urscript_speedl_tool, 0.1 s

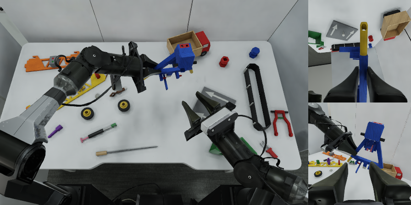R 94 542 242, -54 8 84, 83 -9 54, 39. L -6 581 368, 75 60 28, -20 -19 96, 14. Camera 847, -2 92 40, 100 2 0

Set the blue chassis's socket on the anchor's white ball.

speedl(in_tool([-0.044, 0.058, 0.119, -0.63, -0.11, -0.29]), a=5) # right
rq_move(158) # right
speedl(in_tool([0.000, 0.003, 0.001, -0.01, -0.02, 0.01]), a=5) # left
rq_move(255) # left
